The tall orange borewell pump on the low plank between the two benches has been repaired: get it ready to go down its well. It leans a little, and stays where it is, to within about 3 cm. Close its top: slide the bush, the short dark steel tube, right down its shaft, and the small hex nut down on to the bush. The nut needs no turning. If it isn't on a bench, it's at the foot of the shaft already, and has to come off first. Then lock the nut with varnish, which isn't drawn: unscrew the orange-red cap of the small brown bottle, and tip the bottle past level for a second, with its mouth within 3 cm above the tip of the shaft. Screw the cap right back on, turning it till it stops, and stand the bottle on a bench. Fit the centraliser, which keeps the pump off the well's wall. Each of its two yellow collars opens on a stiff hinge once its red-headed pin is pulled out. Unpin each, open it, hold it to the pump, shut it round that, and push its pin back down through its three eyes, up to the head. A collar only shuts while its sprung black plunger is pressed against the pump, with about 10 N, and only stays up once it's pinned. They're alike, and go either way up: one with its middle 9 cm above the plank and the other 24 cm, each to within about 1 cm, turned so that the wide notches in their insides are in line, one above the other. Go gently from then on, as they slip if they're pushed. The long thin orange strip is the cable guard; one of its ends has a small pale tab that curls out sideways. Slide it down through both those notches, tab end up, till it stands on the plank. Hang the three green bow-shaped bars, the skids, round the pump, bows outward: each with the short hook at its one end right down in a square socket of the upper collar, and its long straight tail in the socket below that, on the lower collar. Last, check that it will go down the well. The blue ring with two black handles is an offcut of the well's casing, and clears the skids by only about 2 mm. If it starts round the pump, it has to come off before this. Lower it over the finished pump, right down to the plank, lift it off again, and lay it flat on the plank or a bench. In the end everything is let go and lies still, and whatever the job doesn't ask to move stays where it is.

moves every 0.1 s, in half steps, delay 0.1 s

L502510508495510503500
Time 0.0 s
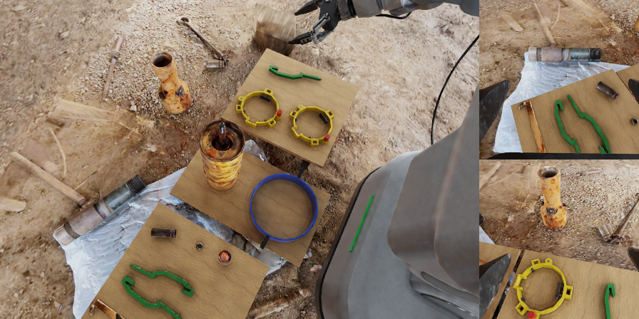C568 R530633393422560517522501598102e676584354 L437630225450557565578498563102e562589151

L505520518488522507500
L511536531478536510493
L513548539475546512493
L514554540472550511490
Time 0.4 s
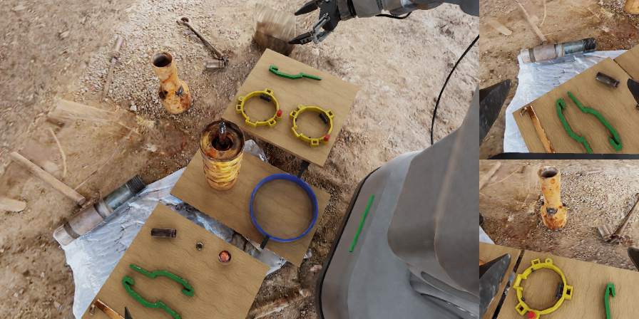C568 R530633393422560517522501598102e676584354 L438634229458561567588510546098e554584148

L511554540470550512493e409440485
L512552541471550514491
L514554540471550514494
L513554539472550511492
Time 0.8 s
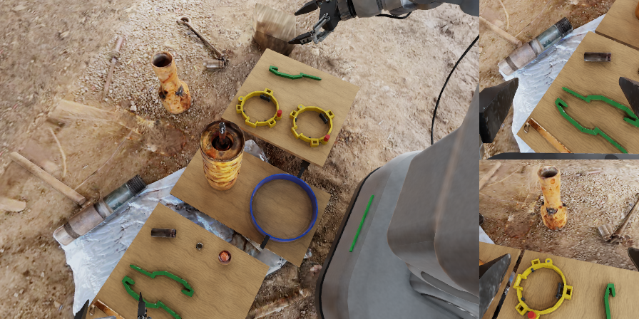C568 R530633393422560517522501598102e676584354 L441644238476572565596526507087e536573146

L511550540471550514494
L510548538471550514491
L514546545473550513494
L507542549474550515491
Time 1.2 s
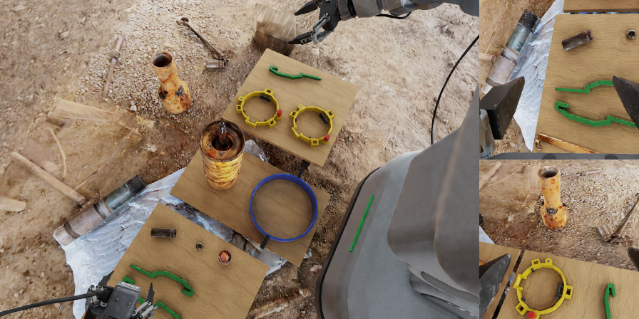C568 R530633393422560517522501598102e676584354 L443656245491584554588532466078e520570151

L506542552476550514494
L505542550476550514491
L509542548474550515494
L509542548474550515492
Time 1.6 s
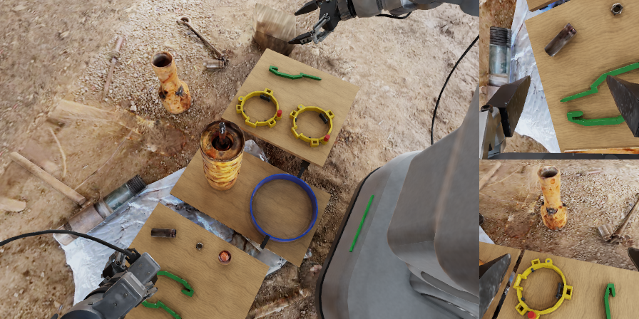C568 R530633393422560517522501598102e676584354 L445665254498592538565530430068e511583164

L510544550476550514494
L511544547473550513491
L511546544471550514494e455516567
L511546547474550515492e455508567
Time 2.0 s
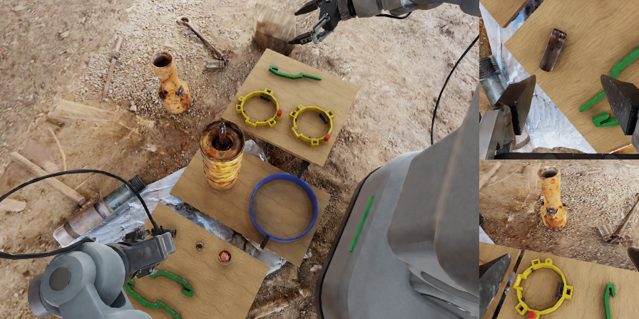C568 R530633393422560517522501598102e676584354 L447675263498598519532519407058e503591178

L510550542473550513494
L509562536476542511493
L505572529482532508500
L503560510490516503500e482500533
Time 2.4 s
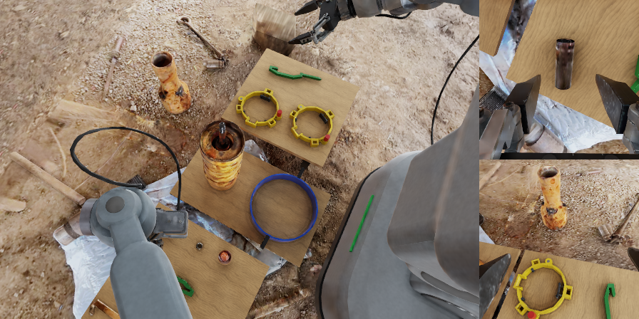C568 R530633393422560517522501598102e676584354 L448686271492600503498503400050e497594190

L501542502e483488514
L491518492
L496506493
hold
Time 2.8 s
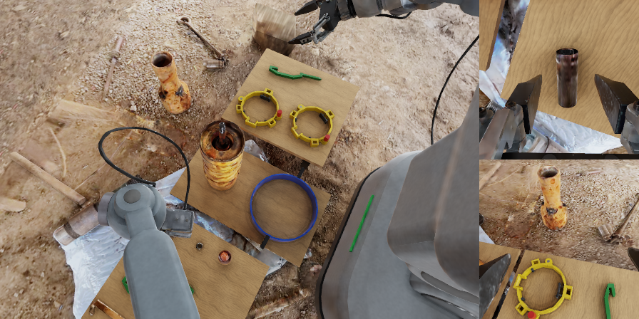C568 R530633393422560517522501598102e676584354 L449693272491600501494500400049e495594194

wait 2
L498508501
L496514500
L497526499
L498532501
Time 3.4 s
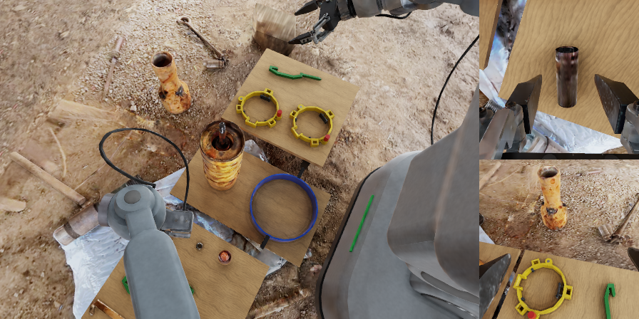C568 R530633393422560517522501598102e676584354 L448695272491600501494501400049e495594195

L502536499e493498511
L501534497e491496512
L498522497
L497516499
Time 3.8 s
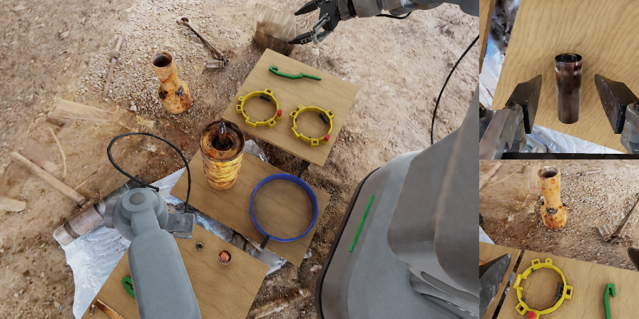C568 R530633393422560517522501598102e676584354 L448701272491600501494500400049e494594197

L499508503500500500460
L500504500500500500460
L501502502500500500463
L500502500500500500478
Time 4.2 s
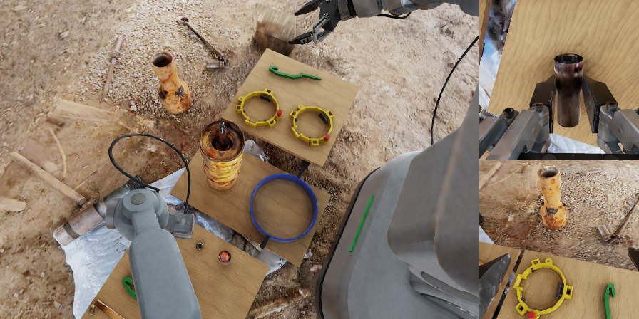C568 R530633393422560517522501598102e676584354 L447703272491600501494500400023e494594198

L500502500500500500478
L502502499500500500478
L500502500
L501500502
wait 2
L502476499
L502450499
L503408510506496494490
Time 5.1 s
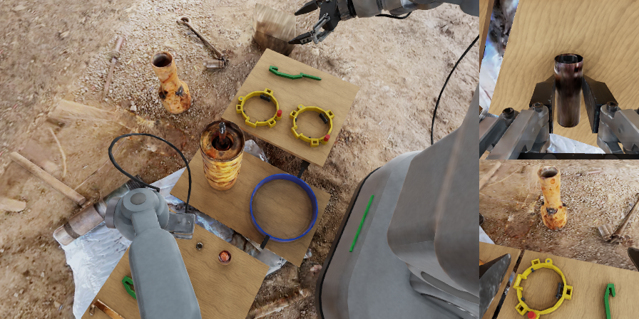C568 R530633393422560517522501598102e676584354 L448700271492600500494500400023e494593196

L509380520514490488490
L516376532525478479490
L529386539532470471490e492454454
L534400536534468467490e498458453
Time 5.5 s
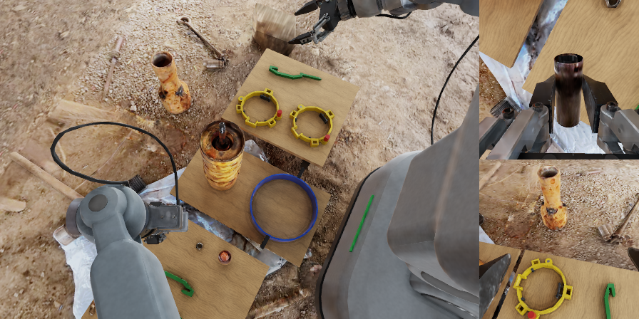C568 R530633393422560517522501598102e676584354 L454679276506599513507513401023e493587189

L533408534534468467490
L536412535534466467490
L538414534534466467490
L539414533533468465490
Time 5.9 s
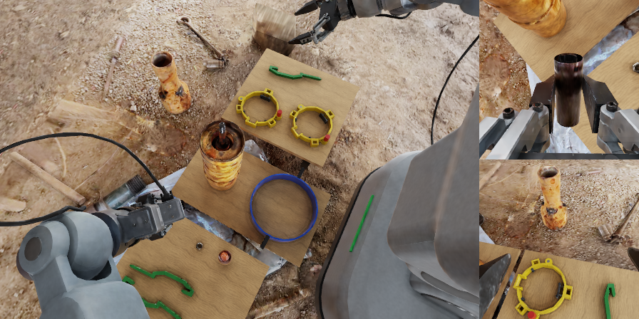C568 R530633393422560517522501598102e676584354 L462659284524588541537531412023e495581179

L542416534533468465490
L542416534533466465490
L544418533535466464490
L544418533535468464490
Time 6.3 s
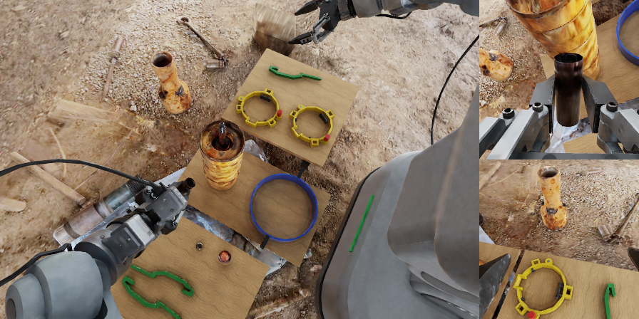C568 R530633393422560517522501598102e676584354 L471641292531566568566537434023e501578169

L547418531532468463490
L547418531532468463490
L550418531533470465490
L551418533533470465490
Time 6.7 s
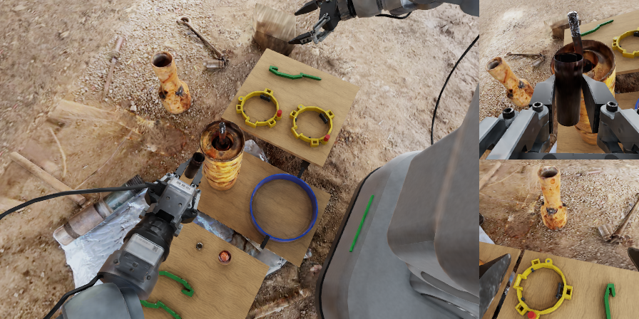C568 R530633393422560517522501598102e676584354 L479623299525538589588529463023e509573160

L554414534535468464490
L555426547531472466490
L555440561528476468490e531544501
L537470569519488480490e521578525
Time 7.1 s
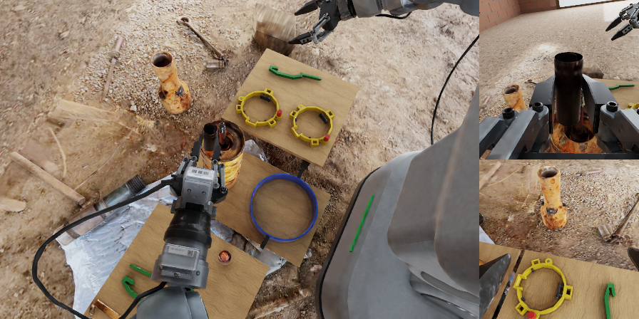C568 R530633393422560517522501598102e676584354 L487607308509512599599511490023e515571155

L522502568508498493490
L500510541
L497508515
L497506502
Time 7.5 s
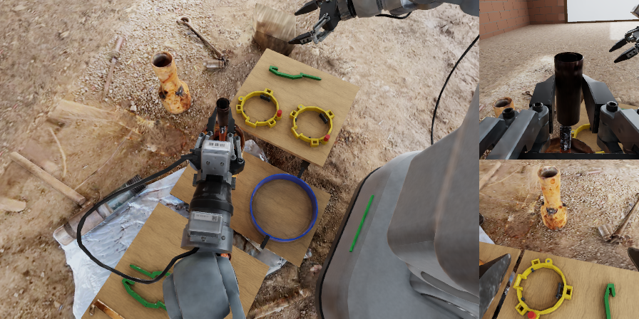C568 R530633393422560517522501598102e676584354 L491607318506506600600506493023e517583160

hold
L498496501
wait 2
L500496500
L500496500
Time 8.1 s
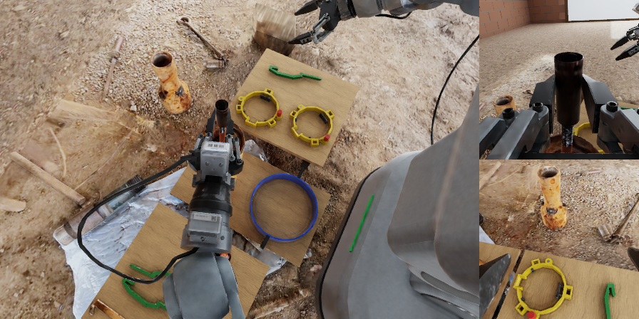C568 R530633393422560517522501598102e676584354 L491608318506506600600506493023e517584160

hold
hold
L500502500
L499506498499500503490
L501510497
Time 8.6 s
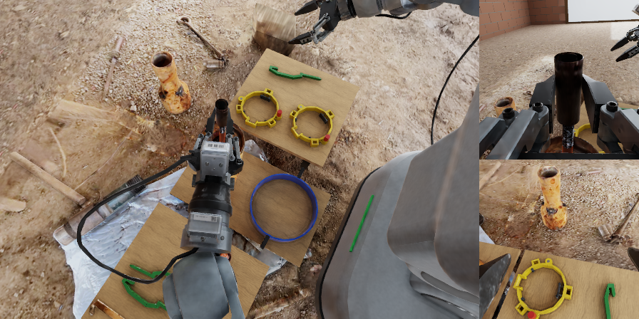C568 R530633393422560517522501598102e676584354 L491608318506506600600506493023e517584160

L499510498
L499514498
L500514500
L501514502
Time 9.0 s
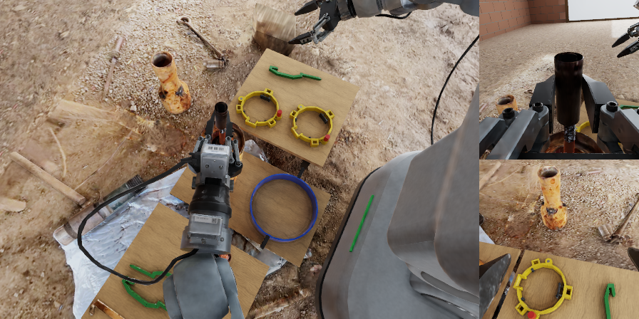C568 R530633393422560517522501598102e676584354 L490610318506506600600507494023e517584160

L501514502
L501510502
L501508502
L501504502
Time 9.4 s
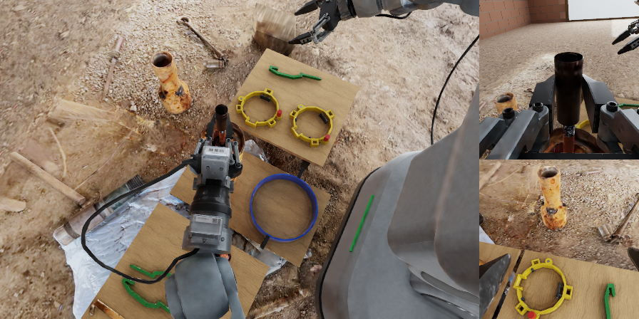C568 R530633393422560517522501598102e676584354 L490612318506506600600507494023e517585161

hold
hold
hold
L500512500
L500524500
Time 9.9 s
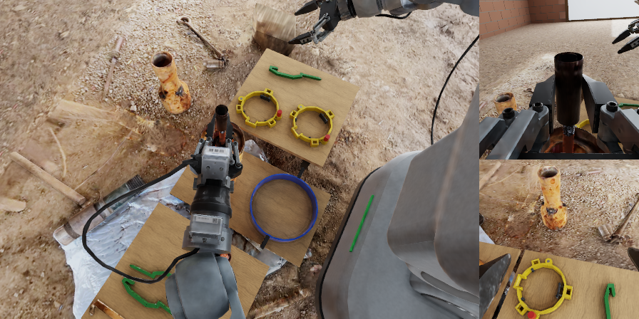C568 R530633393422560517522501598102e676584354 L490613318506506600600507494023e518586161

L498542501
L498552501
L497560502
L496560500
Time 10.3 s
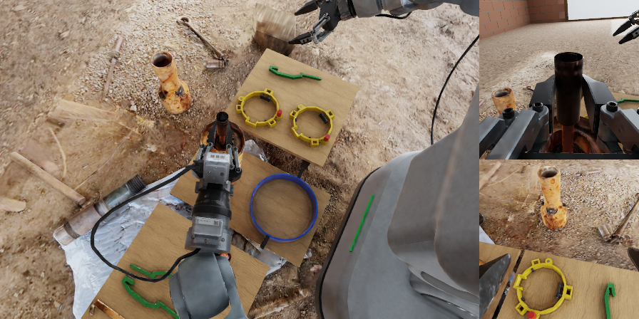C568 R530633393422560517522501598102e676584354 L490620319506506600599507493023e518590163

L496556500
L496552500
L496538500
L497528499
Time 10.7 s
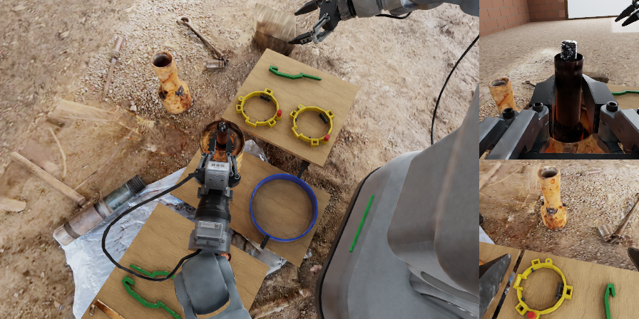C568 R530633393422560517522501598102e676584354 L489631319506506600600507493023e520595167

L498512501500500500520e508512507
L500504500500500500520e508508502
L499502498499500498517
L499504498497500499505
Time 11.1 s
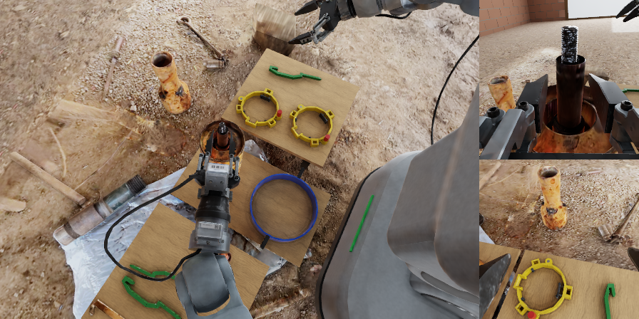C568 R530633393422560517522501598102e676584354 L489633319506506600600507493039e521596168

L499504498
hold
L497502499
L497502499
L497502499
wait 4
L498500480
L496498465
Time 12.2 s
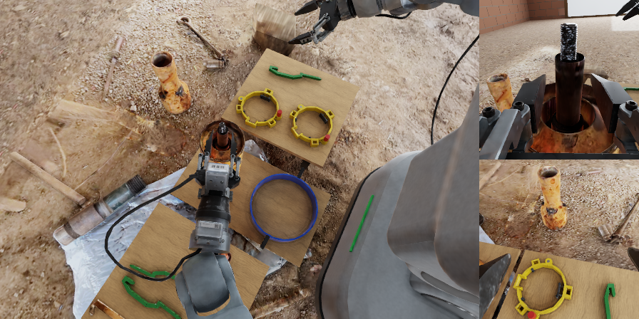C568 R530633393422560517522501598102e676584354 L489633319506507600600507493042e521595167

L496492429
L498482400
L489518391493500499500
L484554396485500497500e517450461
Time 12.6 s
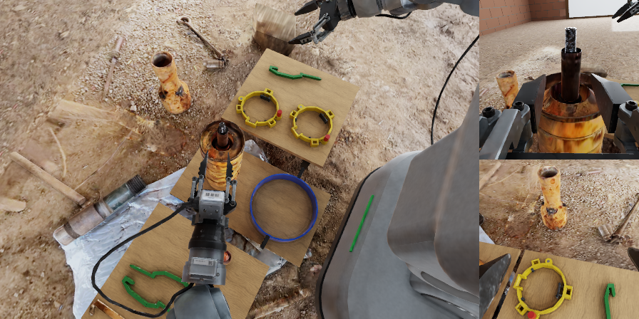C568 R530633393422560517522501598102e676584354 L487631303506507600600507494042e522585158

L479588406479496496500e518476476
L470600416477494497500
L475606420477496497500
L472606419477496497500
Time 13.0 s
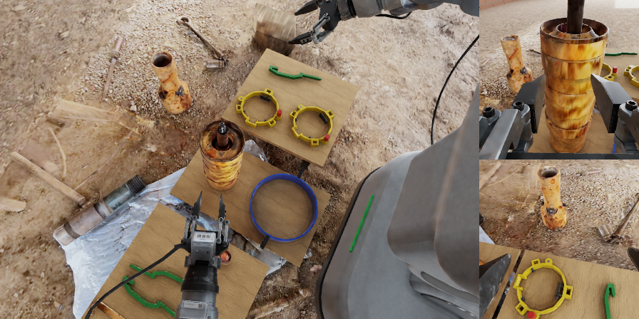C568 R530633393422560517522501598102e676584354 L483647286504520598600505495042e524579153

L474608418477496497500
L474606418477496497500e516522504
L475606420477496497500e518530508
L470604418477494497500
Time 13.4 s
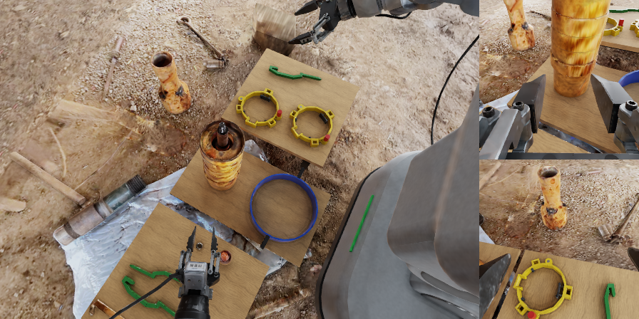C568 R530633393422560517522501598102e676584354 L477668270503536593600502496042e525581154

L470604418477496497495
L471604420477496497495
L476596454482496497500
L484586484487496498500e507556537
